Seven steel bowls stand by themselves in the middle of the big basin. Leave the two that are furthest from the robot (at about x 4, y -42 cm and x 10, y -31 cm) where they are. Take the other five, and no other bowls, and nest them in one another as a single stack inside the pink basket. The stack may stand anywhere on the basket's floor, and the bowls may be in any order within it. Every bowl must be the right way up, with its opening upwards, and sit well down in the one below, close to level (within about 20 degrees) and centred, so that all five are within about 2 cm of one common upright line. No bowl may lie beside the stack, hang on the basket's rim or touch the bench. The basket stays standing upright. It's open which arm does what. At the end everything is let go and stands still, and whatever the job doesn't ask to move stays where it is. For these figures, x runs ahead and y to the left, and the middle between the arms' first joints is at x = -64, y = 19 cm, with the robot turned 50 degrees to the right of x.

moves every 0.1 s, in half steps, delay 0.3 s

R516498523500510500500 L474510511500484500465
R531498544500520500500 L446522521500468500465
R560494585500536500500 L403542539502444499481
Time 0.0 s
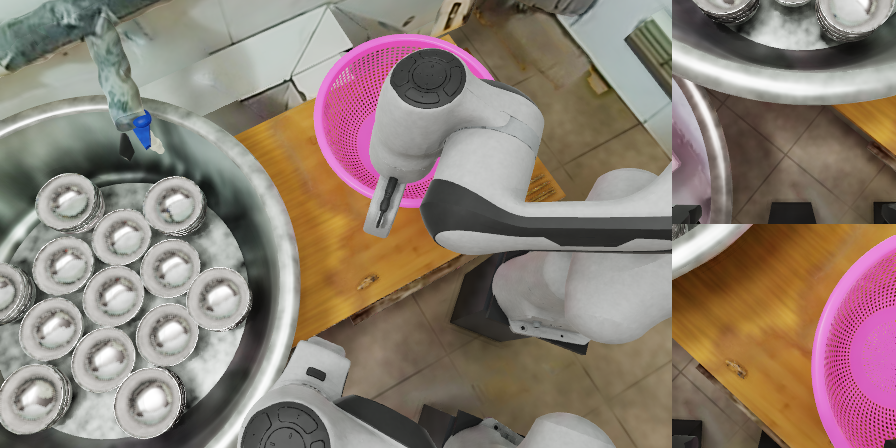C573 R521673319499600501534499594078e630590277 L487672236496600500538502593071e595589194

R585492618500550500500 L369562553501426494500
R610492636502560499500 L348582562501414492508
R623492641500566497500 L336598569502410489500
R637492629500568497500 L336612569503408490500
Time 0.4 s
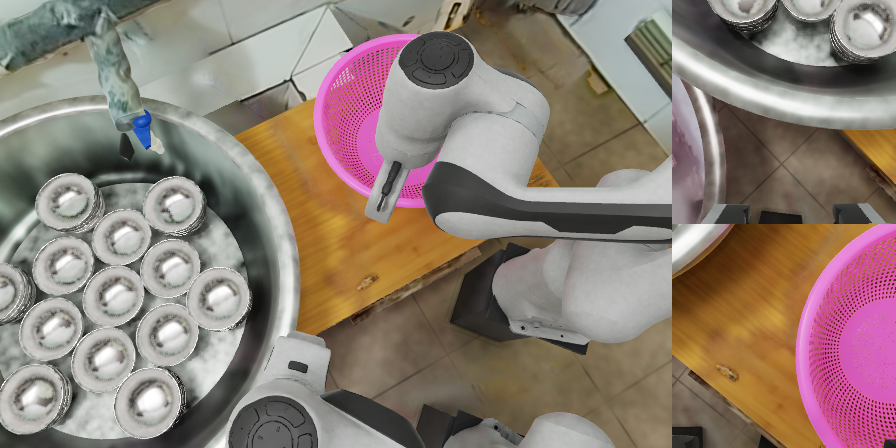C573 R525672329499600501546500589078e630590275 L479674239493600500518501598044e586587199

R643492617499568498500 L338620569503406490500
R653492603499568498500 L345628565504406492500
R659490591499568498500 L352634560503406493500
R667488578498568497500 L363640555501408494500
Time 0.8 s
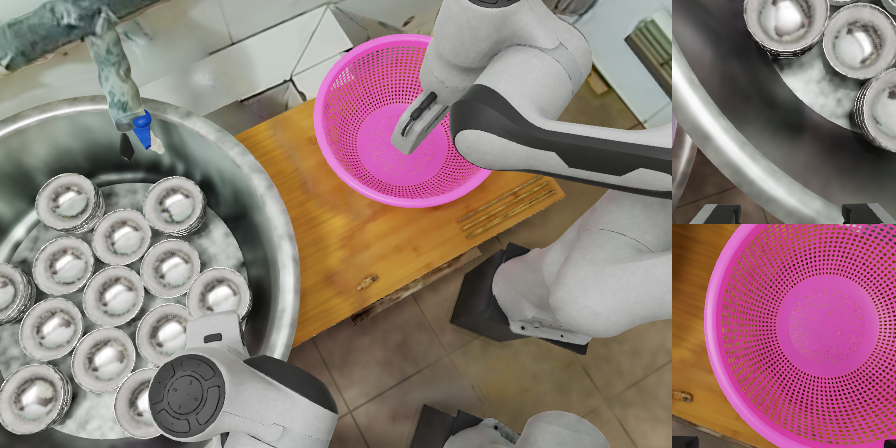C573 R546671353499600502575500566078e629591268 L455689249496600499467499594044e556584210

R672486568498568497500 L372644551501410494500
R678486552498568497500 L397626541500426497500
R680486538498568497500 L417606531500440497500
R684488518499568498500 L445568519499464498500
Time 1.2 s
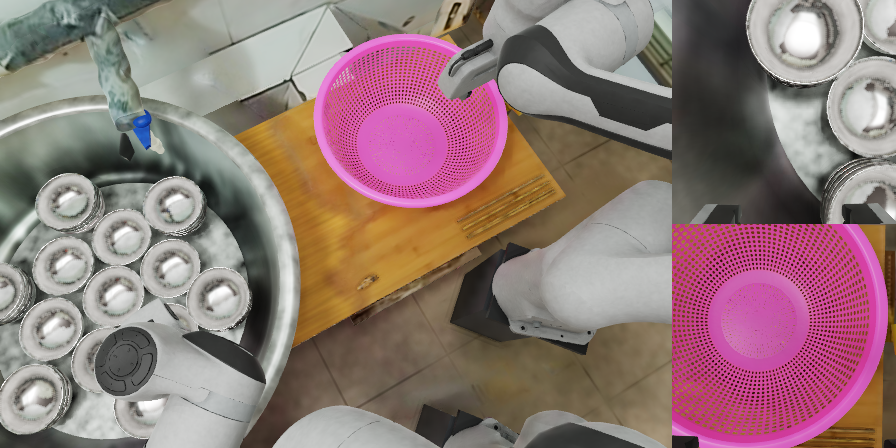C573 R568670365499600502591500541078e627592262 L440705255499600500432499573044e534590217

R683488504499568498500 L465536512498480501500
R675488492499566498500 L479514508498490501500
R666488486499562498500 L486504505500494503500
R630490487499550498500 L490502502
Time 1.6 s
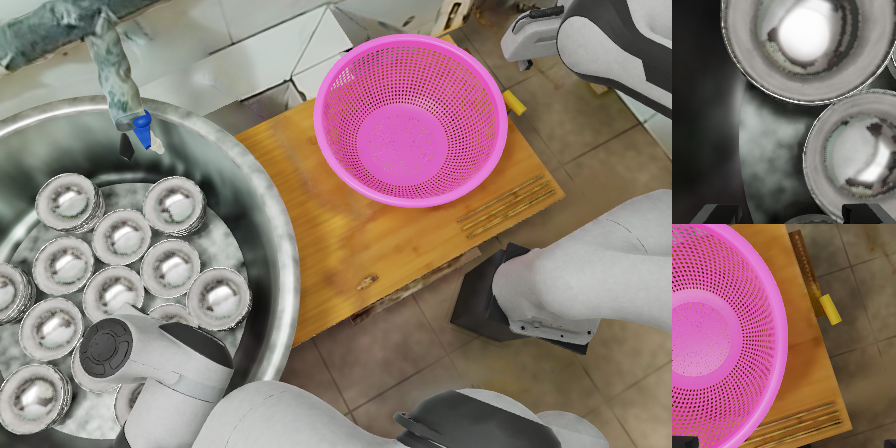C573 R595668371500600502600500508078e623594256 L431718259501600501417501555044e520597221

R598492487498538497500 L492504503
R556496490496524498500 L494506502
R526498492496514498500 L496508501
R510500493496508498500 L496508501
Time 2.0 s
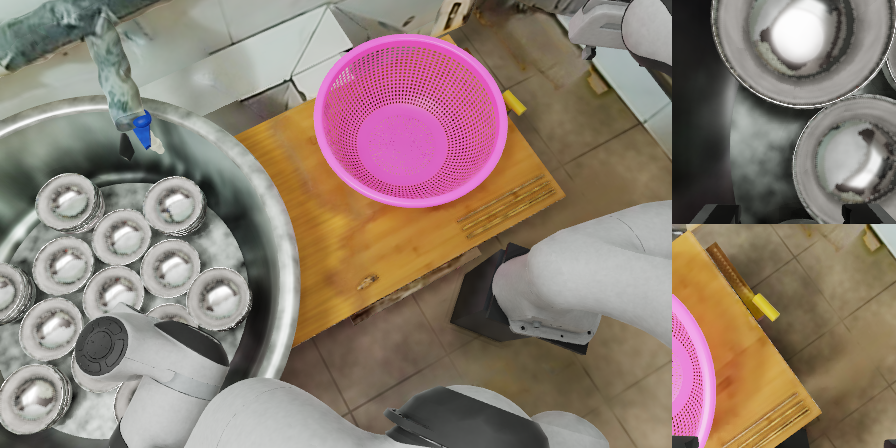C573 R617667371500600503598501481078e620595251 L430717259500600501415500553044e519598221

R505502494495504496500 L497506500
R505502494495504496500
R505502494495504496500
R504500495
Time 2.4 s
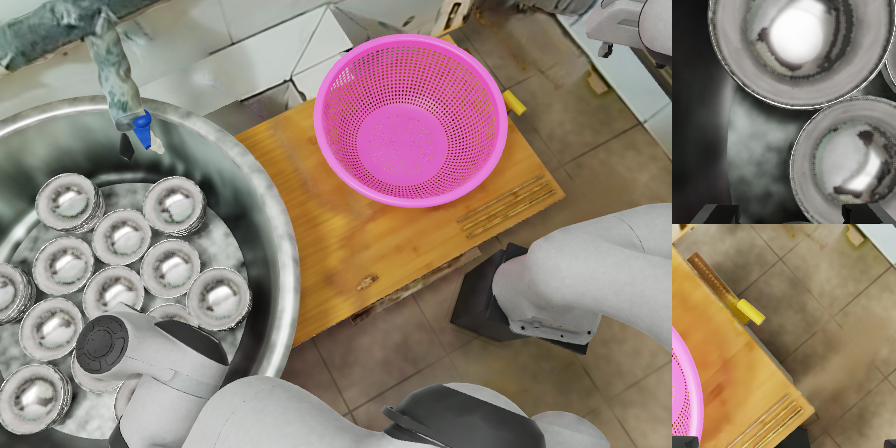C573 R620666370500600503597501477078e619595250 L430718259500600500415500553044e518599222

hold
hold
hold
hold
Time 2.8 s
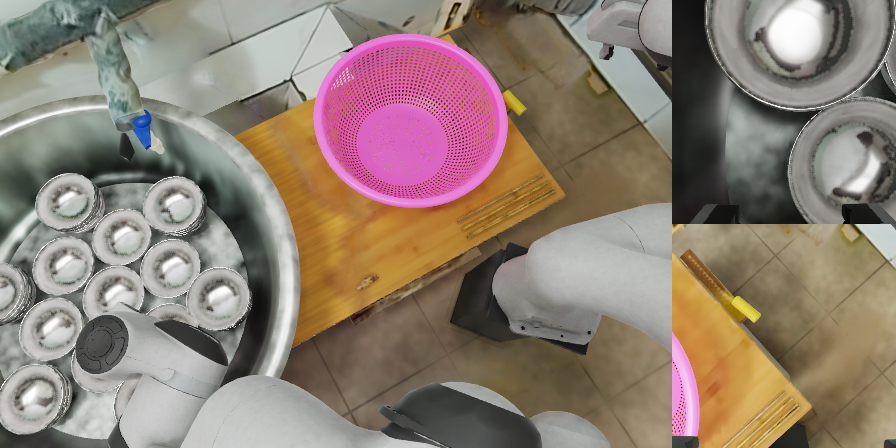C573 R620667369501600501597499475078e619595250 L429718259500600500415500553044e518599222

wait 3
L500522500
L497548500
L493578500
L491604501499500498500
L491602501
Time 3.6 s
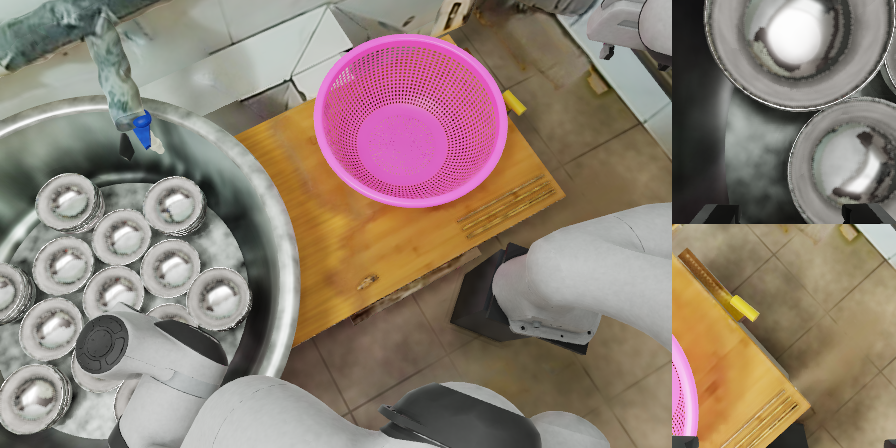C573 R620666370501600501597499475078e619595250 L429719259500600500415499553044e517600222

L489590505
L489572505
L489556505
L489538505498500501495
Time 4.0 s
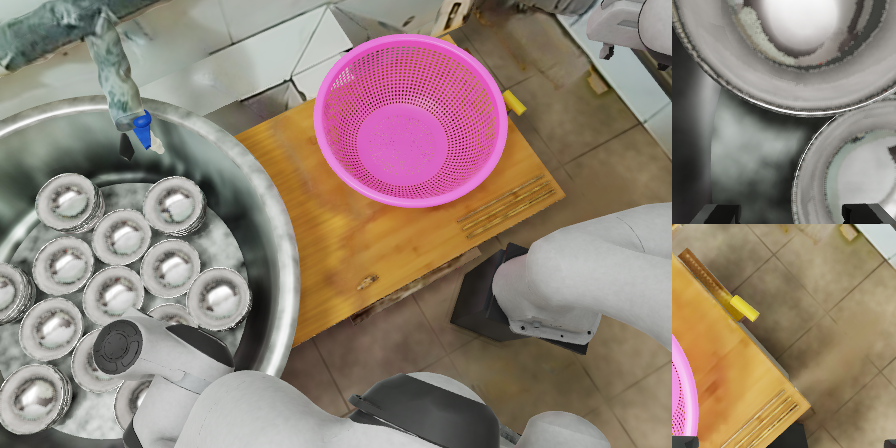C573 R620666370501600501597499475078e619595250 L430733259501600500415500553044e511605224

L491524504498500501495
L491514504500500500495
L492506503500500500495
L494504502500498500495
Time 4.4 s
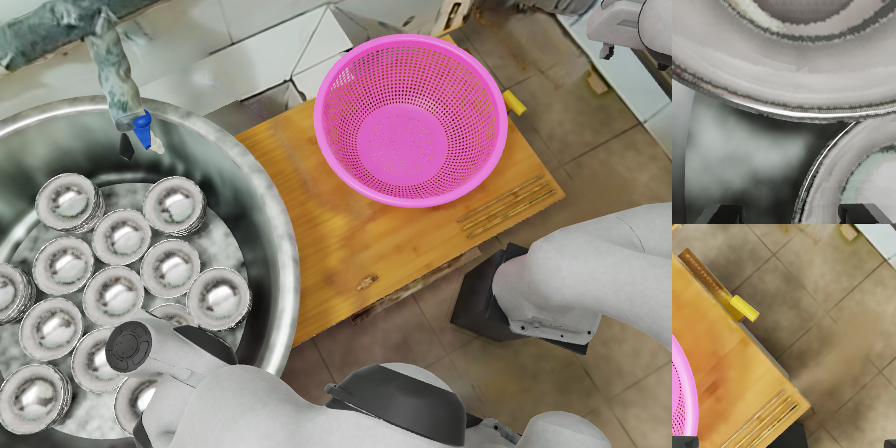C573 R620666370501600501597499475078e619595250 L429740259501600500416501554035e507609226

L496504501500498500495
L496504501500498500495
L496504501500500500495
L498504501500500500495
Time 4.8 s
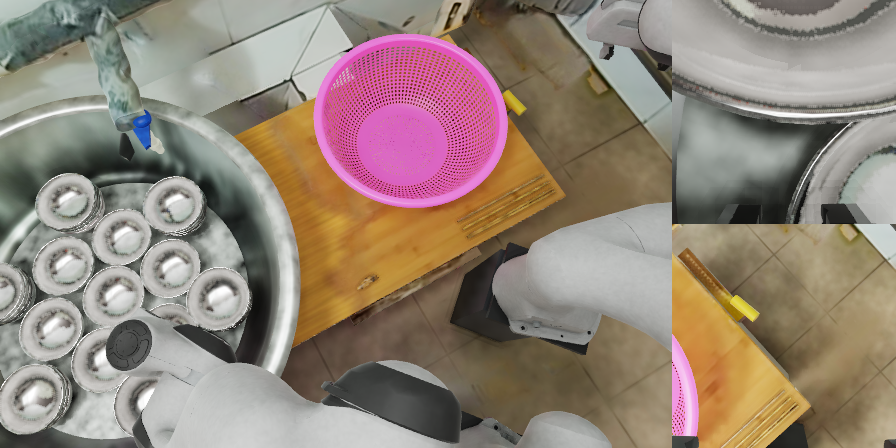C573 R620666370501600501597499475078e619595250 L428741259501600500415501553024e507610226

L498502501500500500495
L500500500500500500495
L500500500500500500495
L503500500500500500495
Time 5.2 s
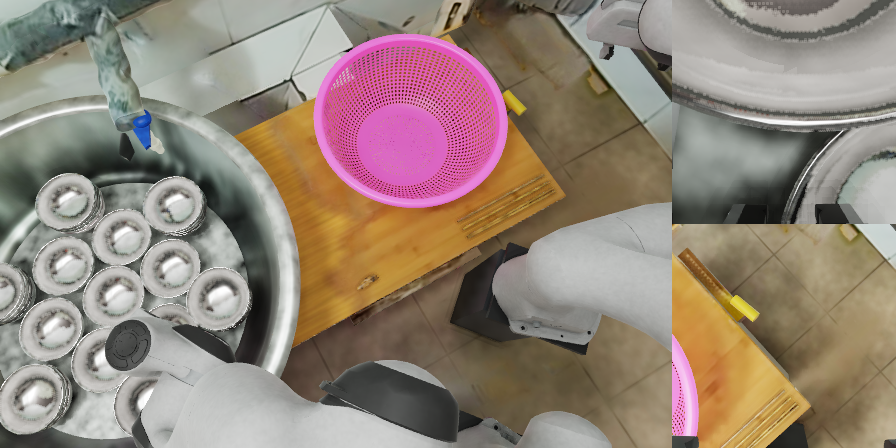C573 R620666370501600501597499475078e619595250 L428741259500600500415501553009e506611226

L503500500500500500495
L506504498499500498495
L506504498499500498495
L506504498499500498509
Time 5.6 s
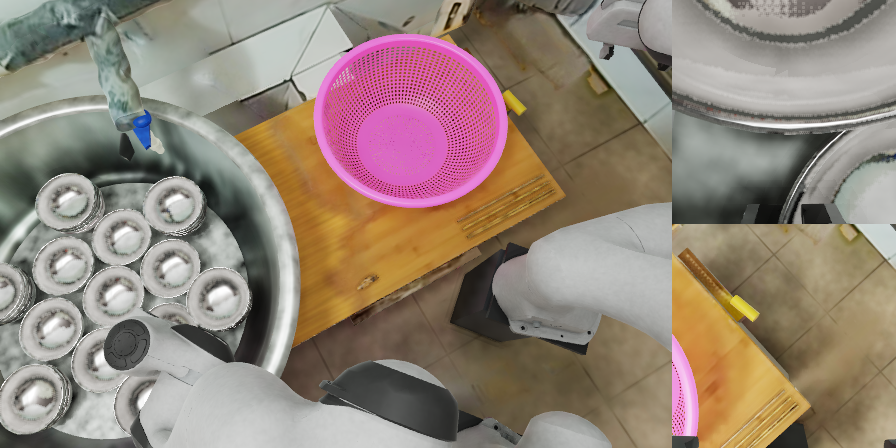C573 R620666370501600501597499475078e619595250 L427741260500600500415500553008e506611226

L504478502503500505490
L502454506507500510495
L500416507522500531492
L503384505536500551493
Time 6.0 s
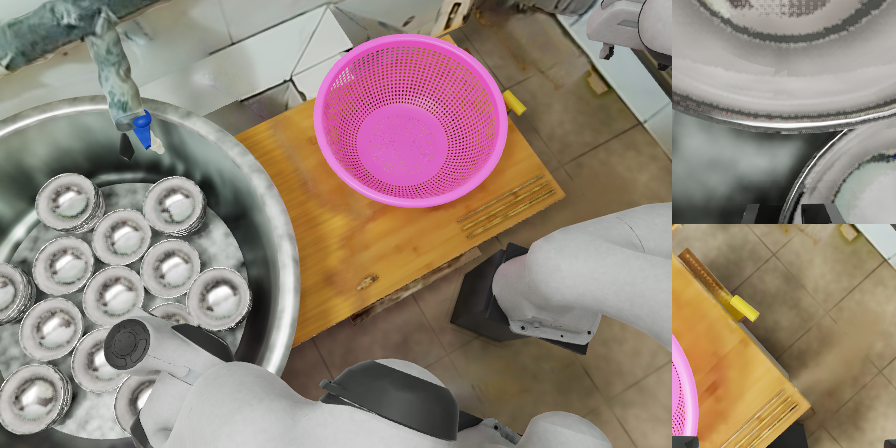C573 R620666370501600501597499475078e619595250 L427740260500600500415500553008e507610226

L528358512532504546500
L554340514523508533500
L581326536513514518500
L600318559507518510497
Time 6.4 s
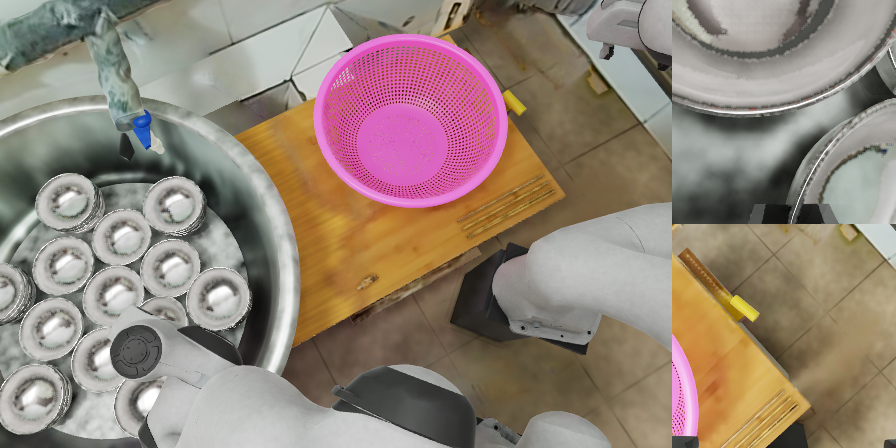C573 R620666370501600501597499475078e619595250 L424730263480597512417477551003e512605224

L623332582503520505497
L639350591501520502497
L652380601500518500497
L658402607500516500497
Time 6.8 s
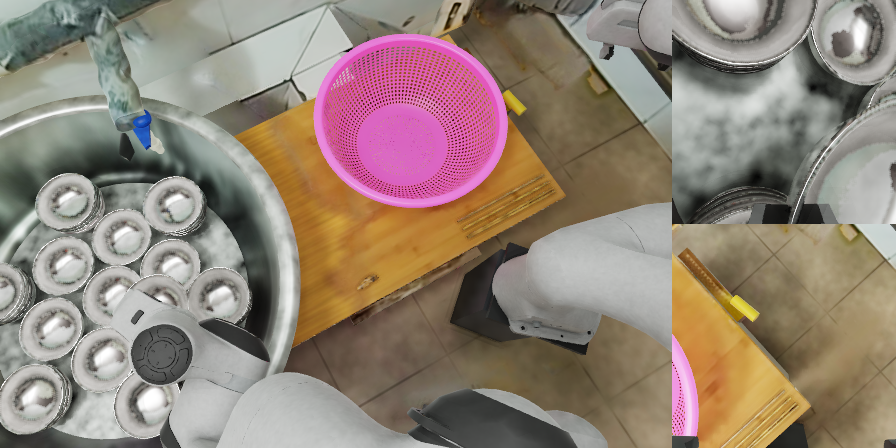C573 R620666370501600501597499475078e619595250 L433708272474595519423468555003e527594221

L660430610500516500497
L658446611500516500497
L656464611497516500497
L653476610497516500497
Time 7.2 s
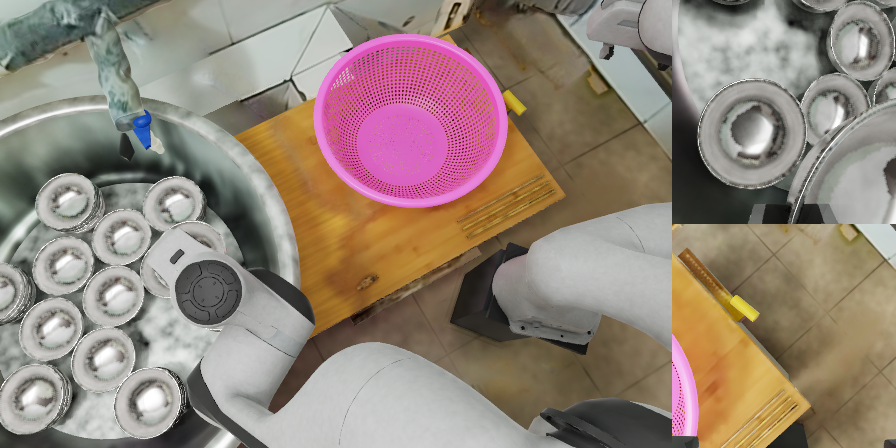C573 R620666370501600501597499475078e619595250 L453693292476595522429467562003e543587221

L648484611497514502497
L645488613497514502497
L643492614497514502497
L639496618497516502497
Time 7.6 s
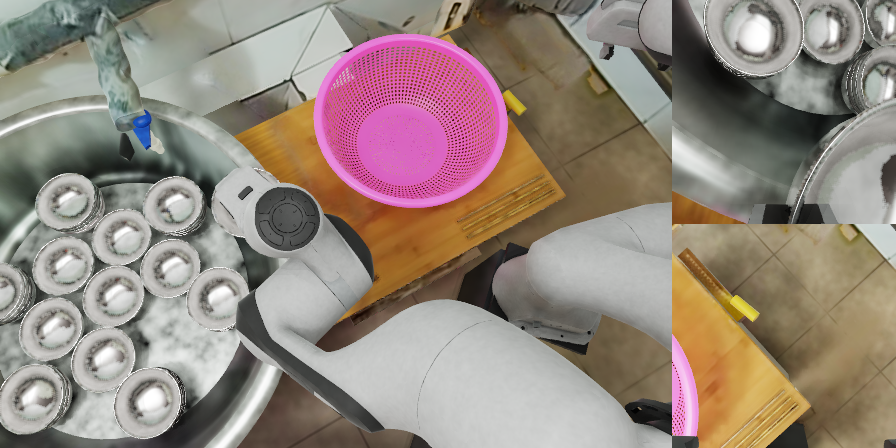C573 R620666370501600501597499475078e619595250 L477689312479595525434468568003e551585222

L632506625498516501497
L627518633498516501497
L624536635499516498497
L621552638499516498497
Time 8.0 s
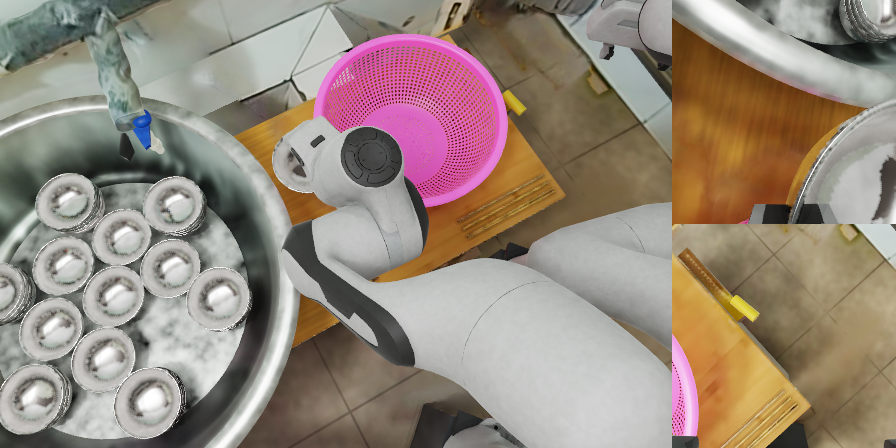C573 R620666370501600501597499475078e619595250 L500689330480594526441467574003e553586226

L617572636499514498497
L611586635499514498497
L598598627499514498497
L586606620499514498497
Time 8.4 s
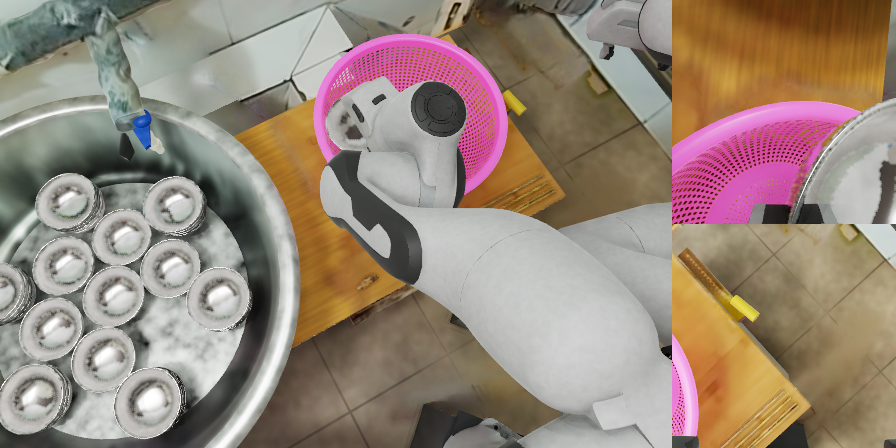C573 R620666370501600501597499475078e619595250 L521696348482594528448467579003e548591237

L559592598498510501497
L538572578501508502497
L512538555
L496510537
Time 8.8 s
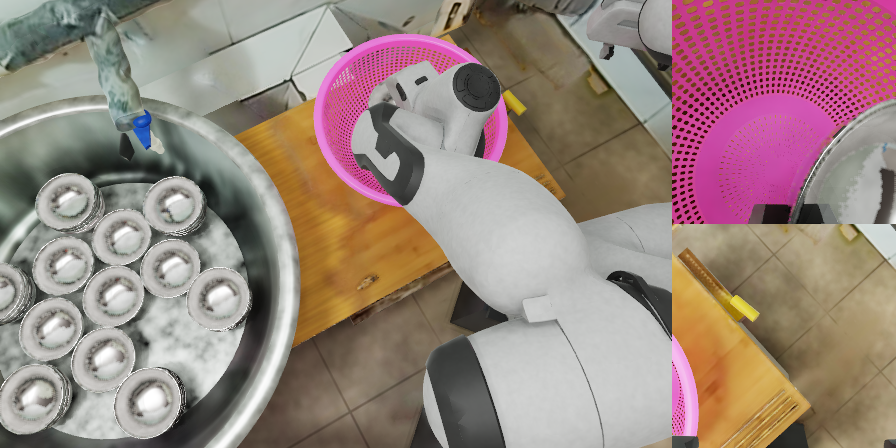C573 R620666370501600501597499475078e619595250 L540713365486595528454469583003e543601253

L487490524
L485482518
L489480512
L492482510
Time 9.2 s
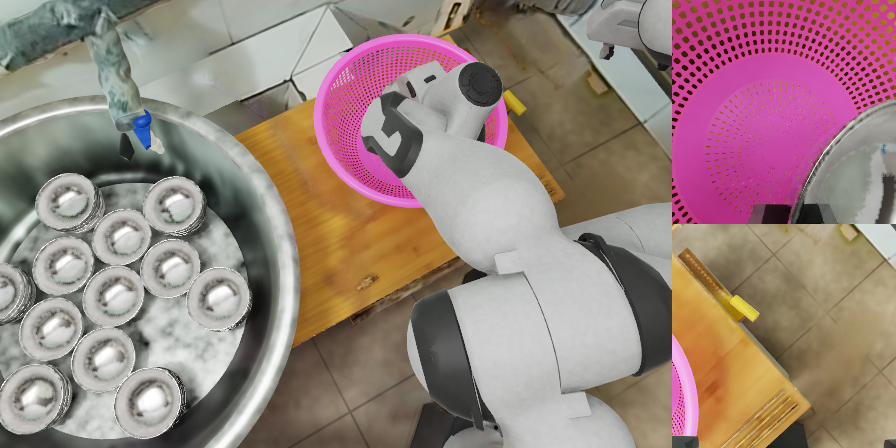C573 R620666370501600501597499475078e619595250 L541719369486595527455470584003e542606259

L495486506
L497490502
L497494500
L499496498
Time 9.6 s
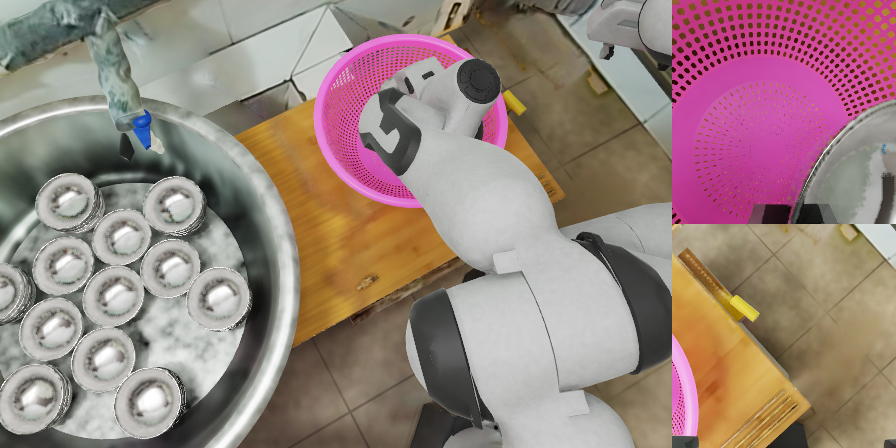C573 R620666370501600501597499475078e619595250 L540717370486595529455468584003e542606259

L499496496
L499496496
L499496496
L499498496
L499498496
L499500496
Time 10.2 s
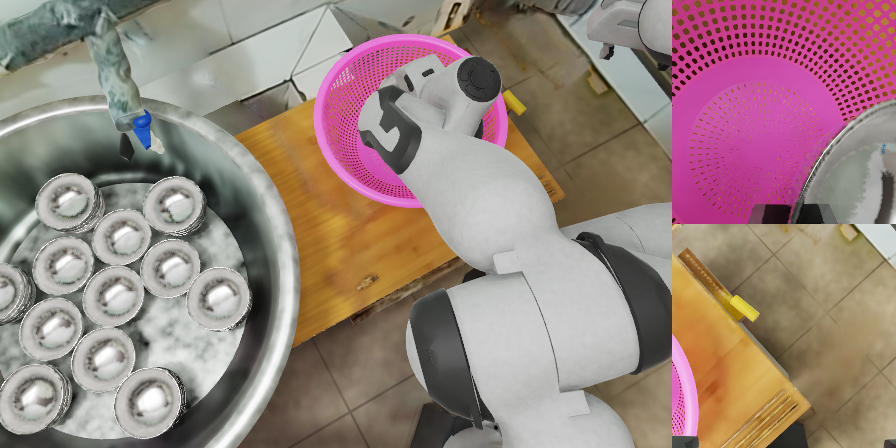C573 R620666370501600501597499475078e619595250 L540716371485594529456467583003e542606259

L501500494
L501502494
L502502496
L502500496
L502500496
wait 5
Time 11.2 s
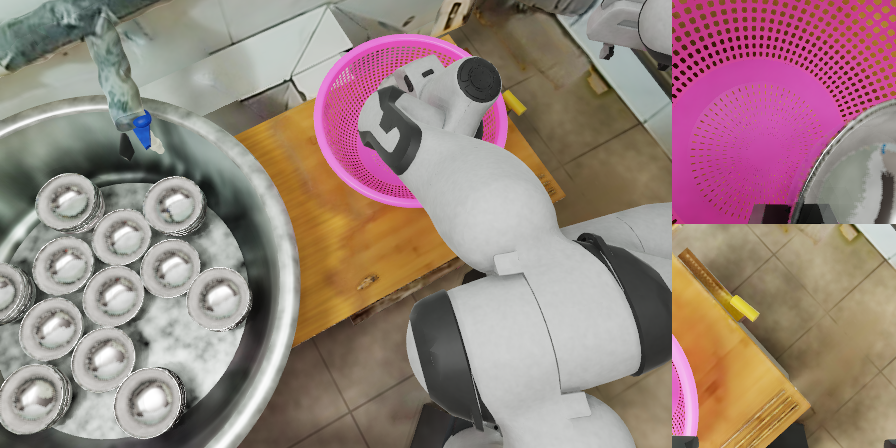C573 R620666370501600501597499475078e619595250 L540716370485594529456467583003e542606259

L496524501497500500505
L493546500
L488576501
L485600506
L485606510
L488602518
L493582525
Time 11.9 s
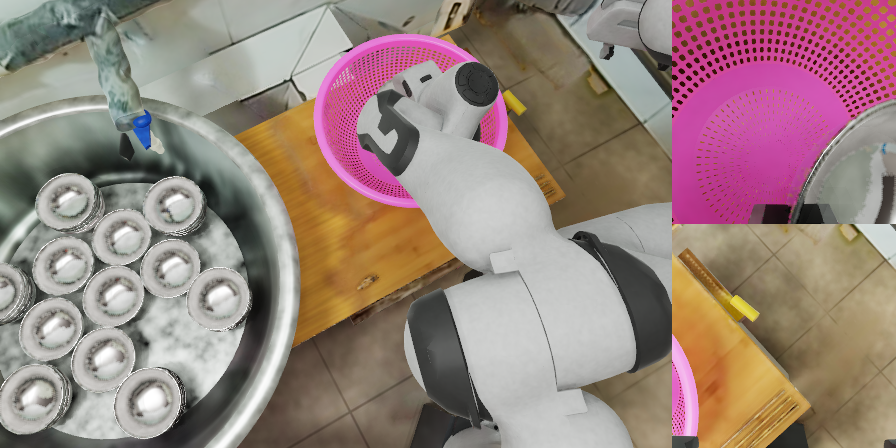C573 R620666370501600501597499475078e619595250 L539722368484595527455469584003e541608261

L496566529
L499552533
L500546532
L499536530
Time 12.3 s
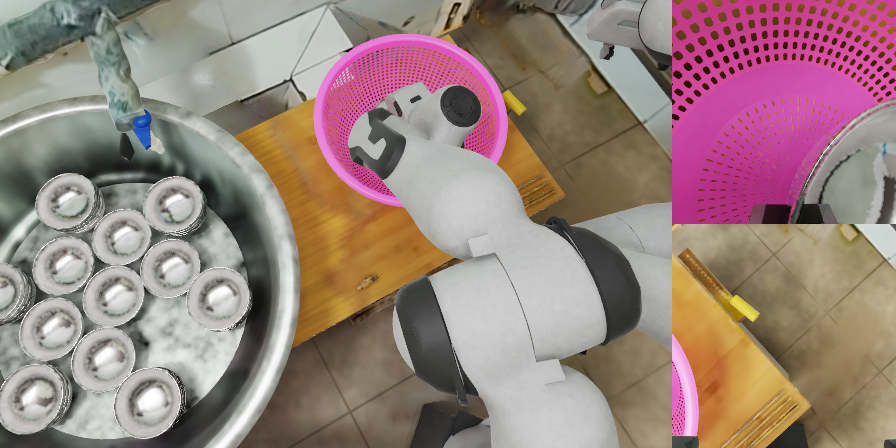C573 R620666370501600501597499475078e619595250 L537734366486596525455471584003e540614265

L498526528
L497520527
L496516525
L497514524
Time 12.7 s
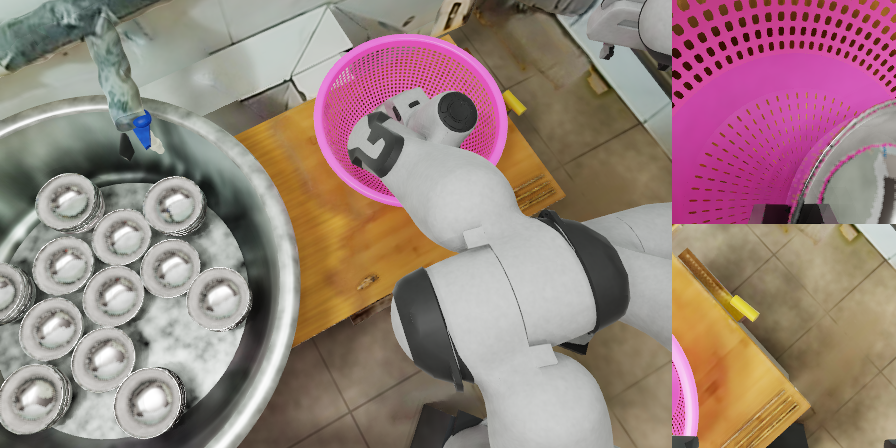C573 R620666370501600501597499475078e619595250 L538738367486596526455471584003e540616267

L497514524
L499514520
L500512514
L501508509
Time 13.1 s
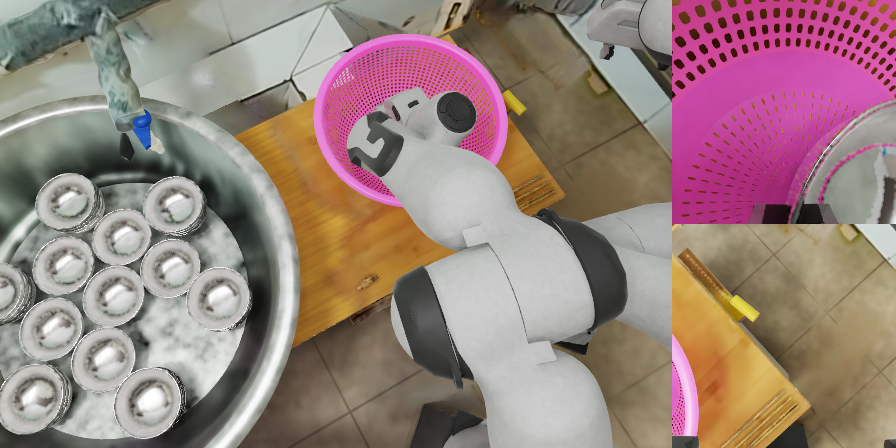C573 R620666370501600501597499475078e619595250 L537738368485595527455469584003e540617268

L500502503
hold
L499496498
L498496497
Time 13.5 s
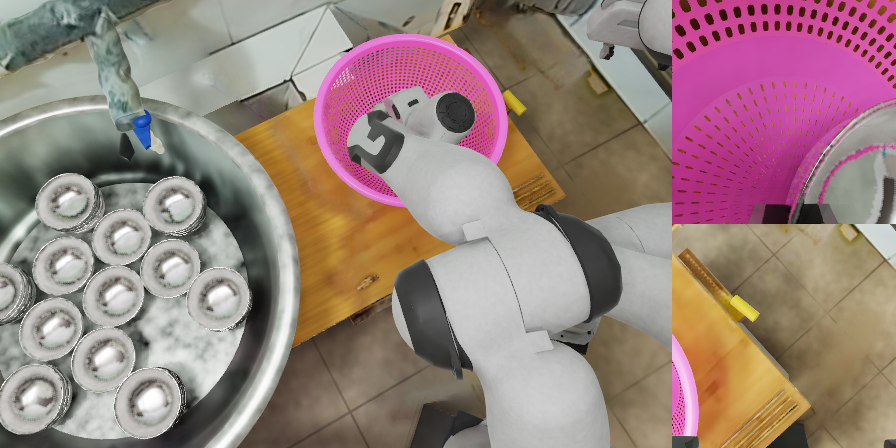C573 R620666370501600501597499475078e619595250 L537741370485595528456468584003e541619270

L499496496
L499496496
L499496496
L499496496
L499496496
L499496496
L499496496498500501540
L499496496498500501540
L499498496498500501531
L501500494498500501509
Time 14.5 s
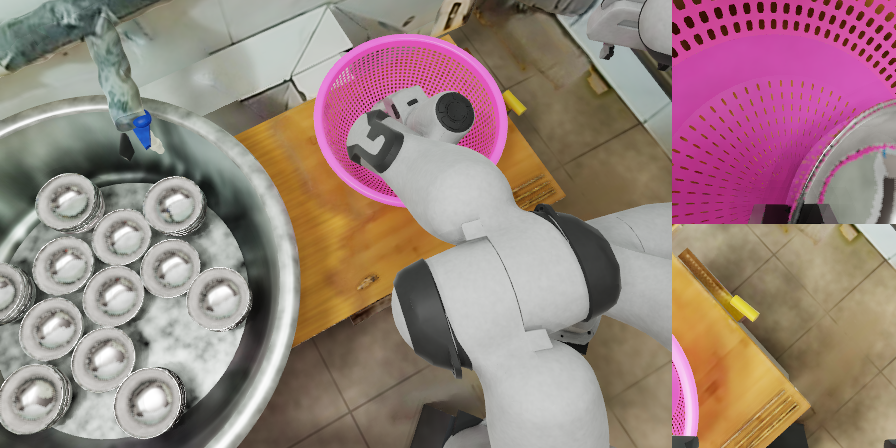C573 R620666370501600501597499475078e619595250 L537740371485595528456468584013e541620270

L501502494
L501504494
L501502494
L499502496
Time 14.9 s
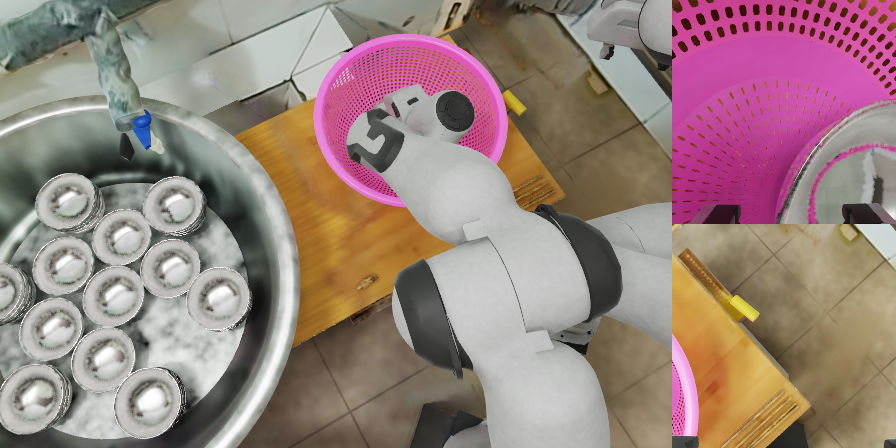C573 R620666370501600501597499475078e619595250 L537740371485595528456468584044e541619270

hold
L503470490
L509442484
L497392478500502500500
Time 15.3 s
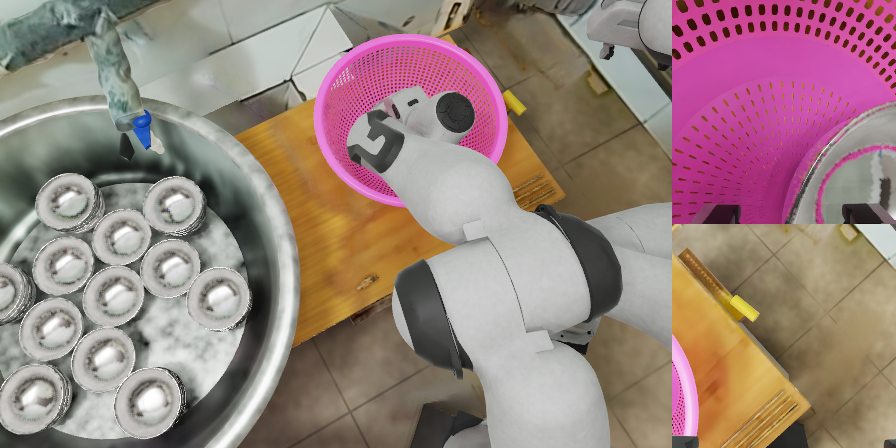C573 R620666370501600501597499475078e619595250 L537740370485595528456468584044e541618269

L487354470499504498500
L454334452496510498500
L426330432493514497500
L399350412493518497500
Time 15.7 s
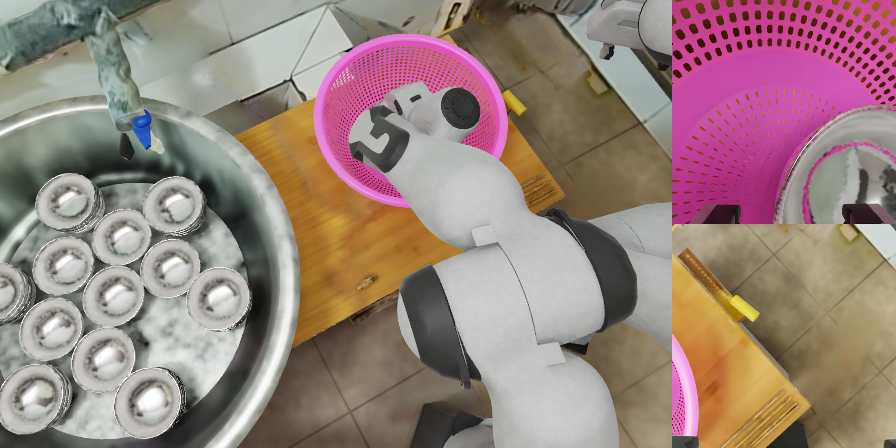C573 R620666370501600501597499475078e619595250 L536726369484595529456467584044e541610262

L383370399495520496500
L374400390495522496500
L368420388495522496500
L364442385495522496500
